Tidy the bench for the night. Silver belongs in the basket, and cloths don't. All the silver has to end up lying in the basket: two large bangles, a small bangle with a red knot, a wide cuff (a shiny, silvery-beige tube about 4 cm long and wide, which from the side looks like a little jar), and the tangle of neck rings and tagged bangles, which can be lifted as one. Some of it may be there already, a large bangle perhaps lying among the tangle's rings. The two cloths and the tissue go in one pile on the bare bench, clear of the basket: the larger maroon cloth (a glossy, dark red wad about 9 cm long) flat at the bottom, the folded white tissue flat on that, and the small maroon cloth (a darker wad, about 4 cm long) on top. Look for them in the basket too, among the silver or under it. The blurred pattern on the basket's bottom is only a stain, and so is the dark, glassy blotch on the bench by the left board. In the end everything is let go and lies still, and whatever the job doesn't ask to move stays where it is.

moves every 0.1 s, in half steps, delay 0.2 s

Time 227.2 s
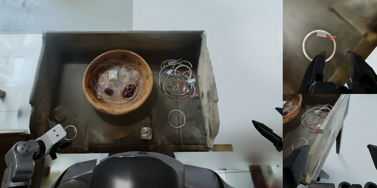C571 R586606274463555574591505542081e575598211 L430655258534591525561498421029e427603203

L504512503
L502510502
L500510502
L500510502
L500512502
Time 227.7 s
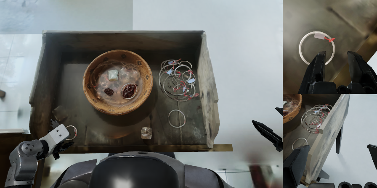C571 R586606274463555574591505542081e575598211 L431657258534591525561498421029e427604204

L500514502
L499514504
L500514502
L500514502
L499514504
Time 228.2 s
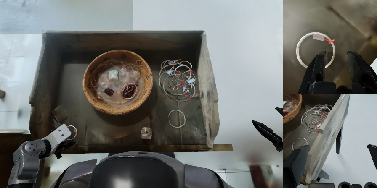C571 R586606274463555574591505542081e575598211 L431660259534591525561498421029e427605204

L501514504
L500500500500500500500
L500500500
L500498500
L498498498
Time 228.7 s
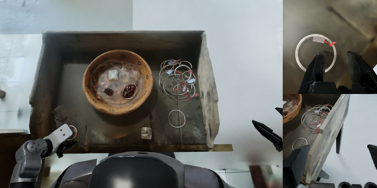C571 R586606274463555574591505542081e575598211 L432661259534590525561499421029e426606205

L498496500
L498496500
hold
hold
hold
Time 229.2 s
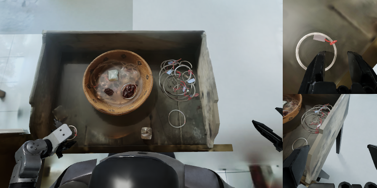C571 R586606274463555574591505542081e575598211 L431661259534591525562499421029e426606205

L502498500502502500471
L502500500502502500471
L500500500500502500486
hold
hold
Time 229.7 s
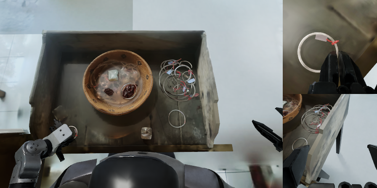C571 R586606274463555574591505542081e575598211 L431660259534591525561499421003e427606204

hold
hold
L503464507500498498498
L507428509499496496498
L521394525500490488498
L531384535499484482498
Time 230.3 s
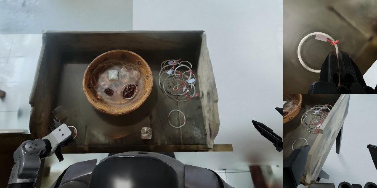C571 R586606274463555574591505542081e575598211 L432656259535591524562497422003e425605206

L547394551502482476498
L558408561506482473498
L561444564508488475498
L558474559509490479498
L556496557509494483498
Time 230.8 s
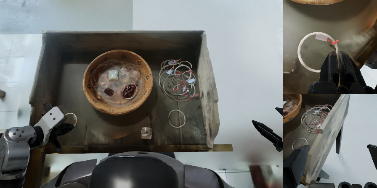C571 R586606274463555574591505542081e575598211 L442634271546583531567490427003e421602214

L538506532502496488498
L537508534501500490498
L542506545507502491498
L551502554512504490498e493490549
L553506554507506491498e495478550
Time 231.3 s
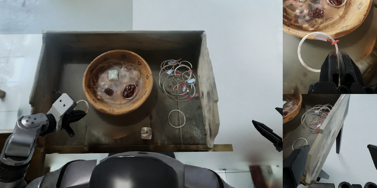C571 R586606274463555574591505542081e575598211 L452633282553576538567490426003e418604225

L556504559507506491498
L540502544507504493498
L531508533501502494498
L531504537502502498498
L536500544502504500498
